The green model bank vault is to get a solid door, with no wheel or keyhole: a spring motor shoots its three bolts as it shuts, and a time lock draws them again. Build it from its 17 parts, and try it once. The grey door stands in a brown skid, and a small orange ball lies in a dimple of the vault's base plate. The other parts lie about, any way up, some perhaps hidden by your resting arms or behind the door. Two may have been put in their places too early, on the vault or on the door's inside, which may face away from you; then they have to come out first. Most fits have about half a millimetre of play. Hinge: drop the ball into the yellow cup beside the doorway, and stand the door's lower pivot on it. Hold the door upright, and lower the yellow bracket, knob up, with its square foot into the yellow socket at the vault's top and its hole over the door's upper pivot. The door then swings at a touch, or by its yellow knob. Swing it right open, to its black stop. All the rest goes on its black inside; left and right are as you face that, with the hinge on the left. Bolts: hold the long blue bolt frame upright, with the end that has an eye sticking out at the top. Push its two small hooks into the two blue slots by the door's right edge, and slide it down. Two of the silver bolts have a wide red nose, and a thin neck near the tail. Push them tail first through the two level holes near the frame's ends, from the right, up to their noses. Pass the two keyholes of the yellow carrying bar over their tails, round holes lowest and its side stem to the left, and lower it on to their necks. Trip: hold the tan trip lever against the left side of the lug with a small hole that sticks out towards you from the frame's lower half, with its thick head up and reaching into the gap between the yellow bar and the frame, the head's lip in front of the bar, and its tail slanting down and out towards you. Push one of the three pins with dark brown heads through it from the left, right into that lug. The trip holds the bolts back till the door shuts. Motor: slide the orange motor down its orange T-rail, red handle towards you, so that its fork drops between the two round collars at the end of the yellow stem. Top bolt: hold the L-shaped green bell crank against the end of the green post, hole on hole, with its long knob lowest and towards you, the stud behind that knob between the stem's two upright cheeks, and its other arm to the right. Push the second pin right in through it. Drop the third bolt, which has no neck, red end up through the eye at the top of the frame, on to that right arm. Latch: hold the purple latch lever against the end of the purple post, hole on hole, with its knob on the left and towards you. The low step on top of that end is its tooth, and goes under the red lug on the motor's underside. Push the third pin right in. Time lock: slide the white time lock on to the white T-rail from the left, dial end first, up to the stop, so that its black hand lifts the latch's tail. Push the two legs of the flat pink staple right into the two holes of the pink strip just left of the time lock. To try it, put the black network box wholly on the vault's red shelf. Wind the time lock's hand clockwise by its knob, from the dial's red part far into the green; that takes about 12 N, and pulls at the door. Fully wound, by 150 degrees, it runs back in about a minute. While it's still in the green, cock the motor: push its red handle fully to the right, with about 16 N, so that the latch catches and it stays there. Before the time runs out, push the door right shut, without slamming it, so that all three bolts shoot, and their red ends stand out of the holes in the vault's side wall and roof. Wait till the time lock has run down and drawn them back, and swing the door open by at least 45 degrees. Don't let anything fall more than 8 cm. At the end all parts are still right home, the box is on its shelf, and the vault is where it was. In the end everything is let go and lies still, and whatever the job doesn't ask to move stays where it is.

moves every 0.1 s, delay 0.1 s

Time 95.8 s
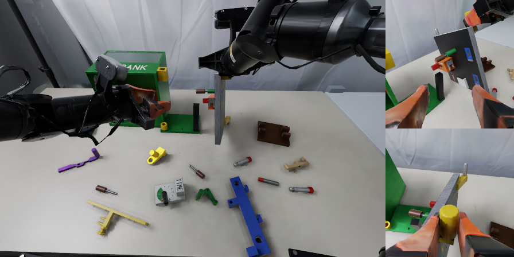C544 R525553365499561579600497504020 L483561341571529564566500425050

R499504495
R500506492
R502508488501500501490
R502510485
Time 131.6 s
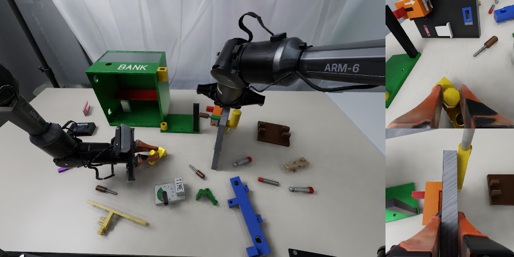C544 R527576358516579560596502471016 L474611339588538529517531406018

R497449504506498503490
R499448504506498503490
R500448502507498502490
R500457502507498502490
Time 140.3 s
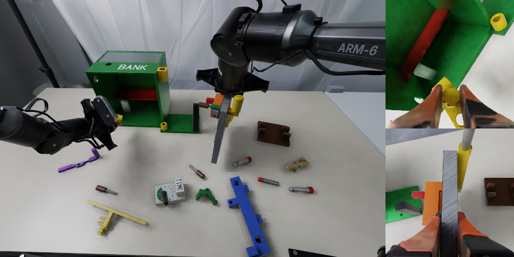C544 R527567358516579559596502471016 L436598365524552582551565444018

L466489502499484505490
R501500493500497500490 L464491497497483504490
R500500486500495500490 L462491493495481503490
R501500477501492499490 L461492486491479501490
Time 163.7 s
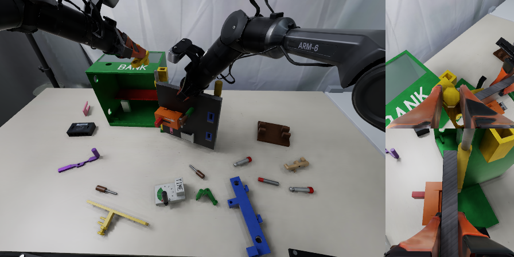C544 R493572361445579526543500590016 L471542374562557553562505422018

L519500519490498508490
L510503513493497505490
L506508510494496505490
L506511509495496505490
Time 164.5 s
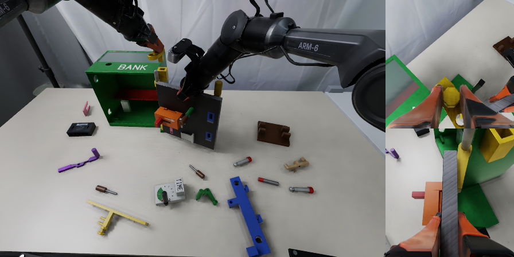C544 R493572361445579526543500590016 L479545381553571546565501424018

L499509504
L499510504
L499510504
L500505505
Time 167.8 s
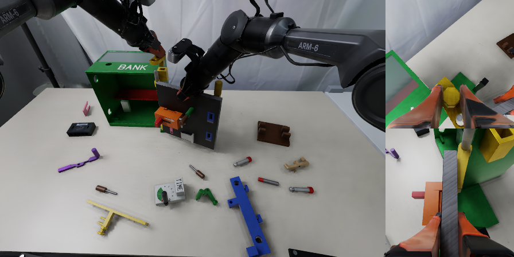C544 R493572361445579526543500590016 L478549381552572547566501425018

L499506499503497499490
L501502500
hold
L502498500
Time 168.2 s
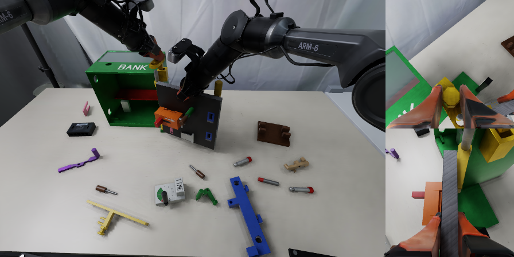C544 R493572361445579526543500590016 L477551381550571550568504427018

L502499499
L502499499
L502499499
L502499500
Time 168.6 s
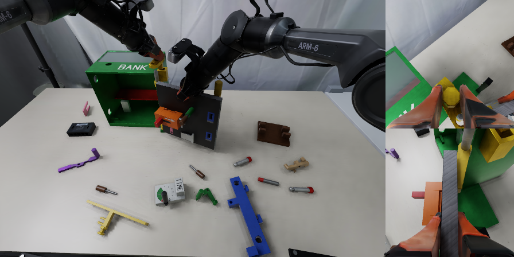C544 R493572361445579526543500590016 L477551381550570550568504427018

L502499500
L502499500
L502499500
L502499500
L502499500
L502499500
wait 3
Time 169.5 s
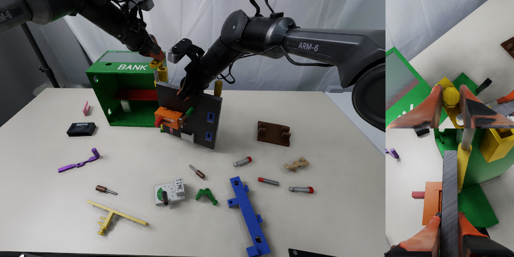C544 R493572361445579526543500590016 L478550381551570550568503427018

L502499499
L502499498
L502499499
hold
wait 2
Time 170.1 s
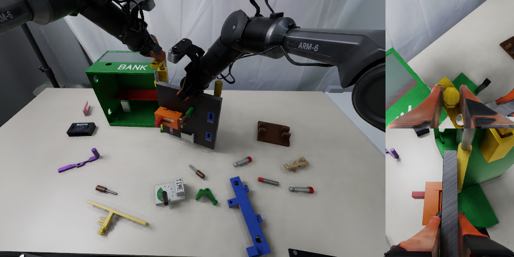C544 R493572361445579526543500590016 L478550381551570550568503426018

hold
L499500499
L498501500500499501490
L498503500
L498505500
L498506500
L498507500
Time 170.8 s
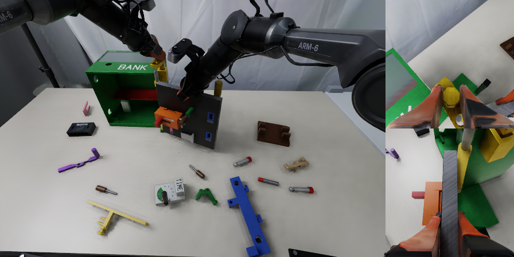C544 R493572361445579526543500590016 L478550381551570550568503427018

L498507499
L498506499
L498505499
L499505498
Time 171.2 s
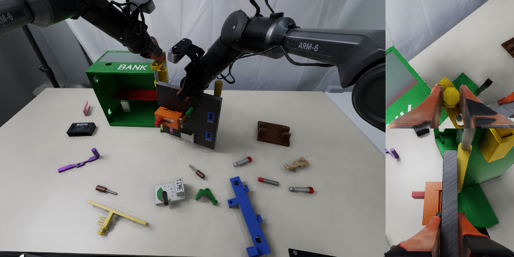C544 R493572361445579526543500590016 L478552381550570551569504427018

L499504498
L499504498
L499504498
L499504498
L499504498
L499504498
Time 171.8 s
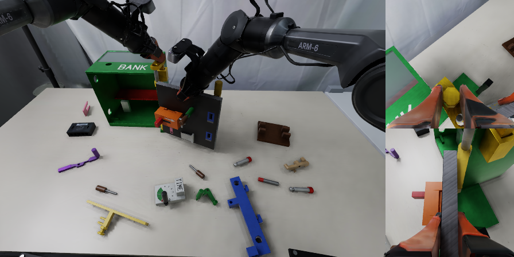C544 R493572361445579526543500590016 L478552381550570551569504427018

L499504498
L500504498
L500504498
L500504498
L499504499
L499504499
L499503498
L500503498
L500503499
L500504499
L500505499
L500506499
L500507499
L500509499
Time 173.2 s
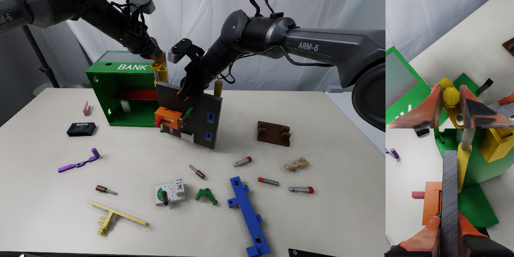C544 R493572361445579526543500590016 L478552381550570552569505427018

L500510499
L500510498
L499510498
L499509498
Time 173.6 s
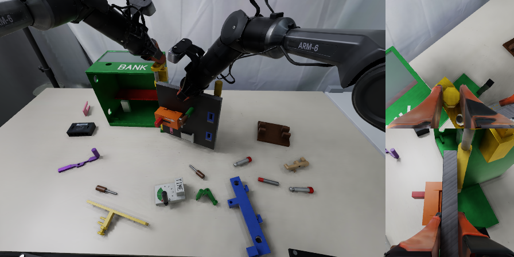C544 R493572361445579526543500590016 L478553381550569552569505427018

L499509498497500500490
L500508498497500500490
L500508497497500500490
L500508497497500500490
L500508498497500500490
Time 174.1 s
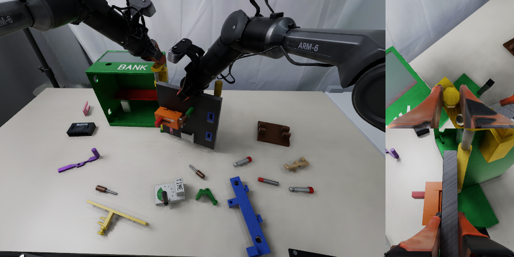C544 R493572361445579526543500590016 L478553381550569552568505427018

L500507498497500500490
L500508497496501500490
L500508497496501500490
L500508498497500500490
L500508498497500500490
L500508497497500500490
L500508497497500500490
L500508498496501501490
L500508498496501501490
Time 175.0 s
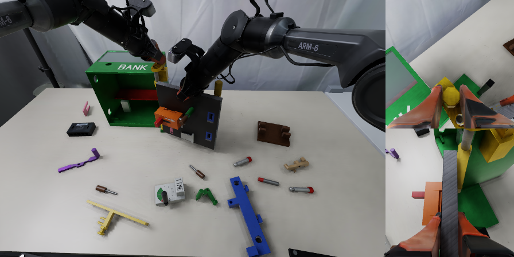C544 R493572361445579526543500590016 L478553381550568553569505427018

L500507497496501500490
L500508497497500500490
L500507497497500501490
R498500499 L500508498497500501490
R497499498 L500508498496500501490
R497499498 L499507498496500500490
R497500498 L499507498497500500490
R497499498 L499508498497500501490
R497499498 L500508497497501501490
R497500498 L500507497497501501490
R497499498 L500508498497500501490
R497500498 L500508498496500501490
R497500498 L499507498496500501490
R497499498 L499507498497500500490
R497499498 L499507498497500500490
R497500498 L500508498497500501490
R497500498 L500508497497501501490
R497500498 L500508498497500501490
R497499498 L499507498497500501490
R497500498 L499508498497500501490
R496500497 L499508498497500501490
R496500496501500499490 L499508498497500501490
R496500496 L499507498497500500490
R496500496 L499507498497500501490
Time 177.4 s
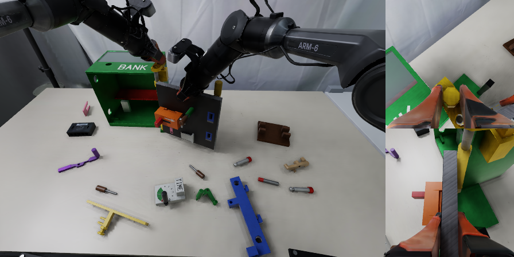C544 R493572361445579526543500590016 L478553381550569552569505427018

R497500497 L499507498497500501490
R497500497 L500507498497500500490
R497500497 L499507498497500500490
R497500497 L499507498497500501490
R497500497 L500507498497501501490
R497500497 L500507498497500500490
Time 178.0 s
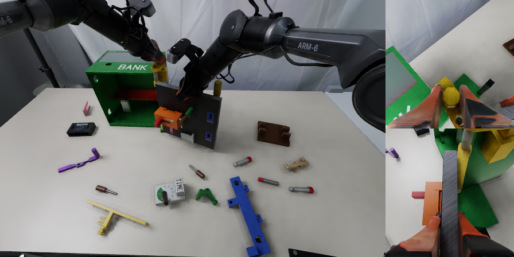C544 R492572361446580527543499590016 L478553381550569552569505427018

R498500498 L500507498497500500490
R498500498 L500507497497501501490
L500507497497501501490
L500507497497501500490
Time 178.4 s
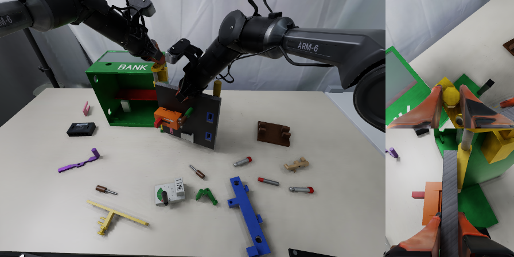C544 R492572360446580527543498590016 L478553381550569552569505427018

L500507497497501501490
L500507498497501501490
L500507497497500500490
R501501500 L500507497497500500490
R504501502499500502490 L500507498497501501490
R504501502 L500507498497501501490
R503501502 L500507497497500500490
R502501501 L500507497497500500490
L500507498497501501490
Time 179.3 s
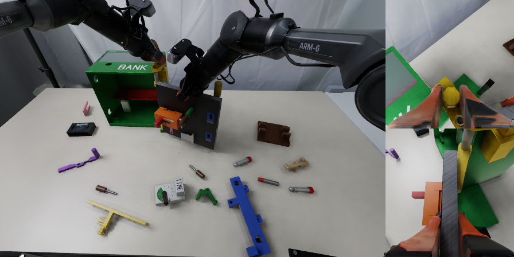C544 R492572361445579527543499590016 L478553381550569552569505427018

L500507498497501501490
R502500501 L500507497497501500490
R502500501 L500507497497501500490
L500507497497501501490
L500507498497500501490
L500507498497500500490
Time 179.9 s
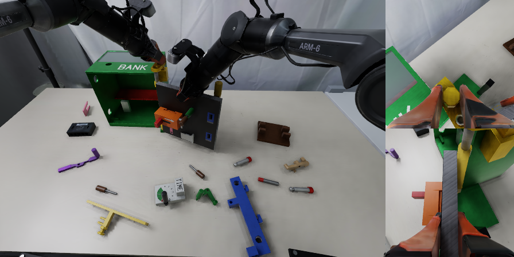C544 R493572361445579527543499590016 L478553381550569552568505427018

L500507498497500500490
L500507498497500500490
L500507498497500500490
L500507498497500500490
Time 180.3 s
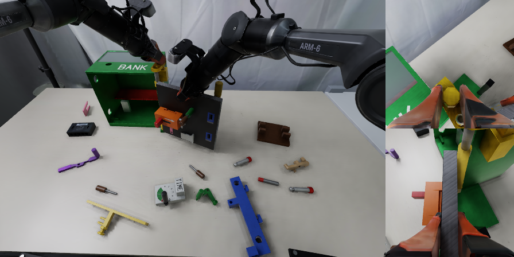C544 R493572361445579527543500590016 L478553381550569552568505427018

L500507498497500500490
R498499501499500499490 L500507497497500500490
R496498501 L500506497497500500490
R496498500 L500506498497500500490
R497499500 L500506498497500500490
R497499499 L500506498497500500490
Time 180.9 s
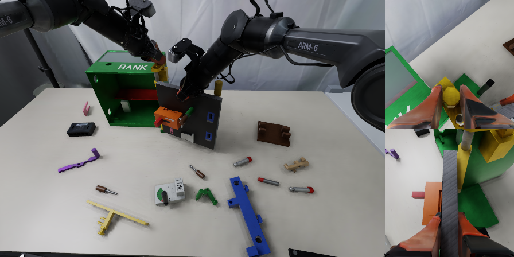C544 R493572361445579526543500590016 L478553381550569552568505427018

R497499499 L500506498497500500490
R497499499 L500506498497500500490
R497499499 L500505498
R497499499 L500504499
R498499499 L500504499
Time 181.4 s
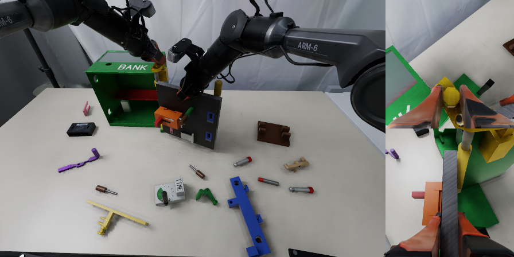C544 R492572361445579526543500590016 L478553381550569552569505428018

L500504499
L500504499
L500504499
L500504499
L500504499
L500504499
L500504499
L500504499
R498499499500499499490 L500504499
R497499499 L500503499
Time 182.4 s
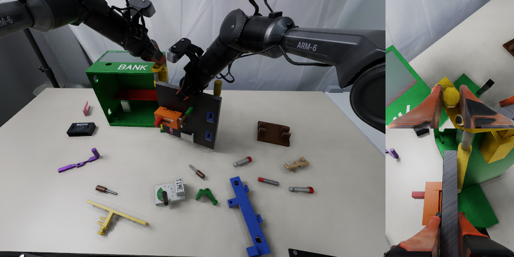C544 R492572361445580526543500590016 L478553381551569552569504428018

L500503499
L500503499
L500503499
L500503499
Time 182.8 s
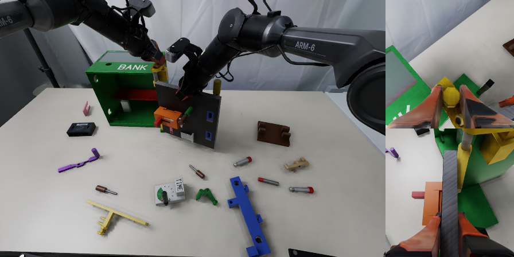C544 R492572361446580526542500591016 L478553381551569552569504428018

L500503499
L500503499
L500503499
L500503499
L500503499
L500503499
L500503499
L500503499
L500503499
L500502499
L500502499
L501495502
L502487504500501501490
L501485504
L500483503
L499480503504499500490
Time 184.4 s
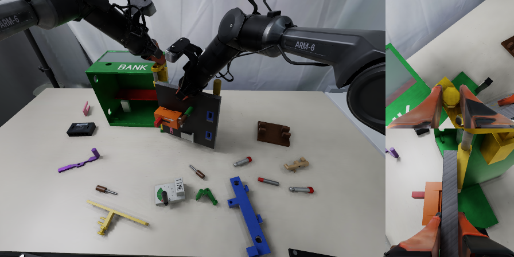C544 R492572361446580526542500591016 L478553382550571549568501427018

L498477504505499500490
L498477504505499500490
L498478503506499500490
L499478503506499500490
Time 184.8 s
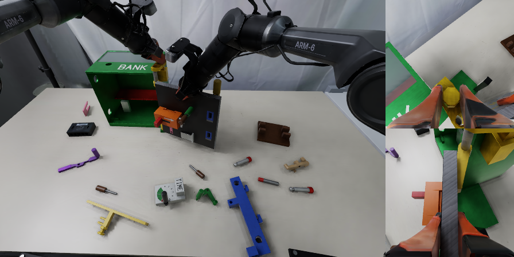C544 R492572361446580526542500591016 L478553382550573547569500427018

L499478503507500499490
L499478503507500499490
L499478502507500499490
L499478502507500499490
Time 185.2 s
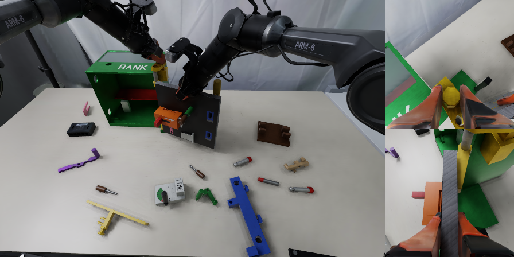C544 R492572361446580526542499591016 L478553382550573547568500427018

L499478502507500499490
L499478502507500499490
L499478502507500499490
L499479502507500499490
L499480502506500499490
L499481502506500499490
L499481501505500499490
L499481502506499499490
L499481502505499499490
L499481502506499499490
L499482501505500499490
L499482502505500499490
L499482501505500499490
L499482502505499499490
L499483502505499499490
L499483502505499499490
L499483502505499499490
L499483502505499499490
L499483502505499499490
L499484501505500499490
L499484501505500499490
L499484501505500500490
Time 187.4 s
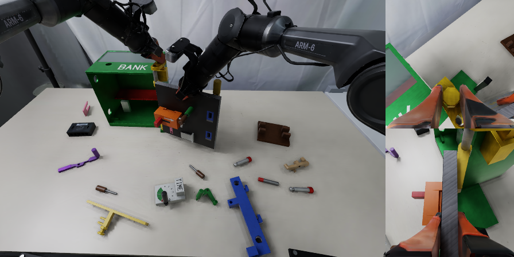C544 R492572361446580526542499591016 L478553382550573547568501427018

L499485501504499499490
L499485501504499499490
L499485501504499499490
L499485501504499499490
L499485501504499499490
L499485501504499499490
L499487502504499499490
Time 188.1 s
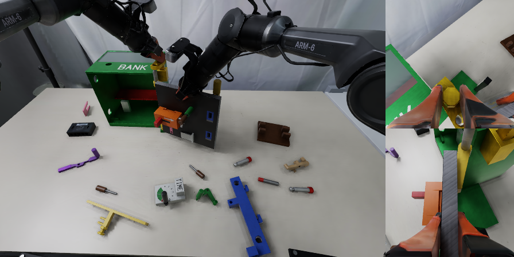C544 R492572361446580526542499591016 L478551381550572548568502427018

L500496504
L500504506
L500506506
L500506506
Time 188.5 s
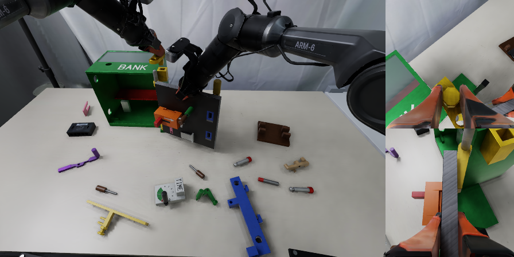C544 R492572361446580526542499591016 L478547380550571550568503427018

L500506506
L500506506
L500506506
L500505506
L500505505
L500505504
L500505503
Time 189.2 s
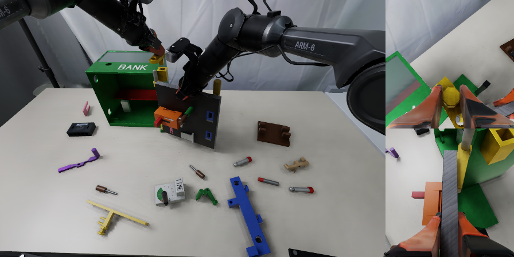C544 R492572361446580526542499591016 L478547381550570551568504427018

L500505503
L500505503
L500505503
L500505503
L500505503
L500505503
L500504502
L500503501
hold
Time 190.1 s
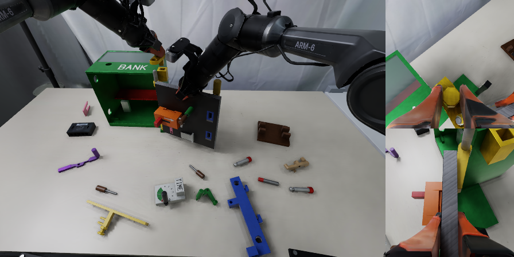C544 R492572361446580526542499591016 L478548382550570551569503427018

hold
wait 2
L501502499
L501505497
L502506495
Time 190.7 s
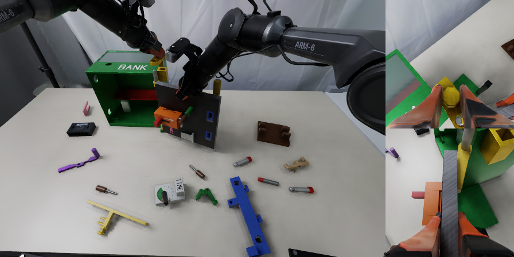C544 R492572361446580526542499591016 L478550382549571550569503428018

L502501495
L503497496
L503497496
L504497496
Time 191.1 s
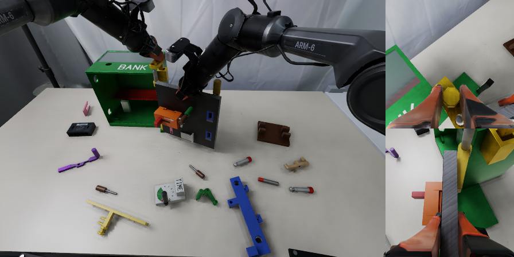C544 R492572361446580526542499591016 L477551382549571551570503428018

L504497496
L503497497
L503497497
L503497497
L504497496
L504497496
L503497497
L503497497
L503497497
L503497496
L501493499
L498490501500500500490
L501491499
L503496495
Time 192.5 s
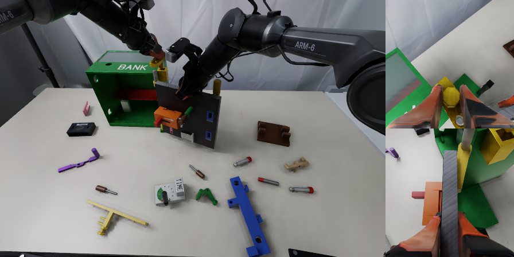C544 R492572361446580526542499591016 L477549382549570552570504428018

L504500494
L503503494
L503503495
L503500496
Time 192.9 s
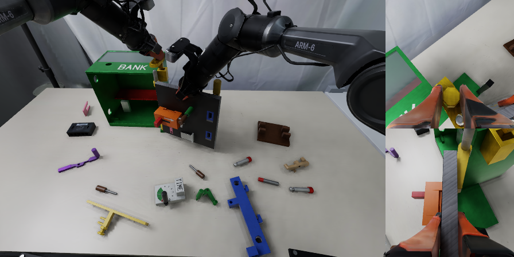C544 R492572361446580526542499591016 L477551382549571551570503429018

L503497497
L503497497
L503496497
L503497497
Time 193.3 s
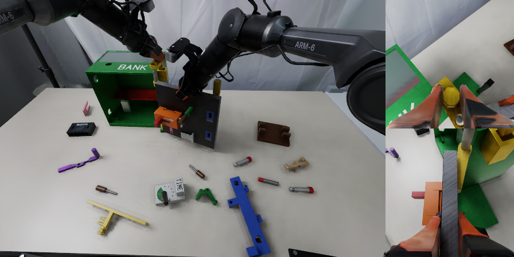C544 R492572361446580526542499591016 L477551382548571551570503429018

L503497497
L503497497
L503497497
L503497497
L502497497
L501497498
L501497499
L500497499
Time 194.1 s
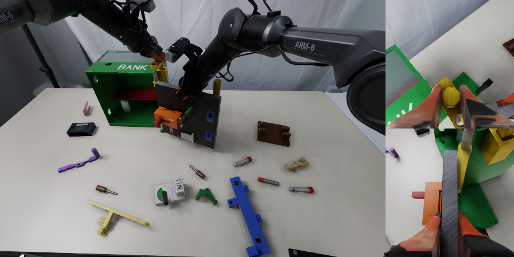C544 R492572361446580526542499591016 L478551381549571551570503429018

L500497499
L500497499
L500497499
L500497499
L500497499
L500498499
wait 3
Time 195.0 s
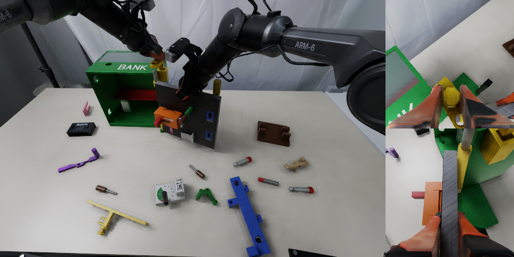C544 R492572361446580526542499591016 L478550381549571551570504429018

hold
L499502501500501499490
L497503501
L498504501
L497504502
L497504502
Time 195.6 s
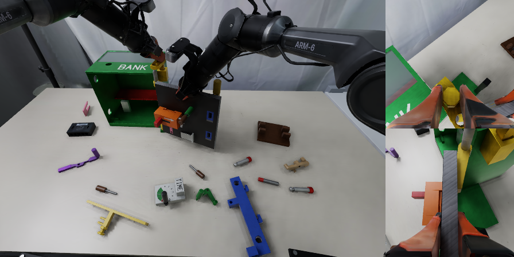C544 R492572361446580526542499591016 L478551380550570550569503427018

L497506502
L498507502
L500508501499500500490
L500508501
